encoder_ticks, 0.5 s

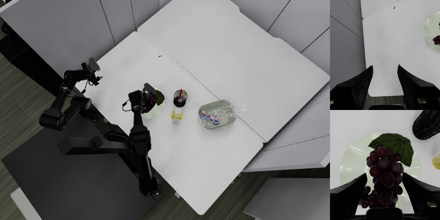R joints 60 135 -106 -16 58 57, 311 93 70, 32 2 -95, 13 -99 2, 85. L joints 35 42 -27 -15 47 53, 175 385 192, 54 17 -83, -10 -96 -26, 59. Camera 77 -315 1392, 20 21 -96, 75 -66 1
2730,3586,839,1865,2706,2698,85,2446,2524,1735,1880,2584,2650,59

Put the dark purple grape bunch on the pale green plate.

2763,3405,945,1869,2791,2707,86,2446,2524,1735,1880,2584,2650,60
